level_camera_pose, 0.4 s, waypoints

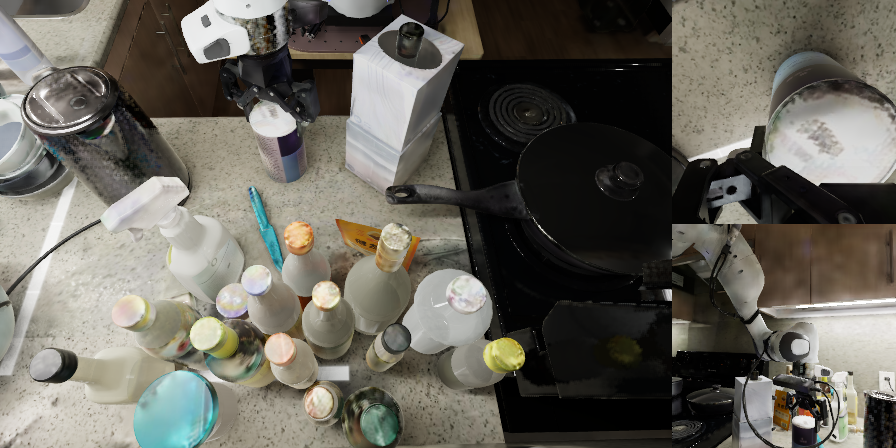R -99 475 420, -1 100 -1, 94 0 -33, 88. Camera 592, 0 90 45, 100 0 0
R475619355499600499594500467088

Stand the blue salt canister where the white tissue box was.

R475601356500600500594500466088
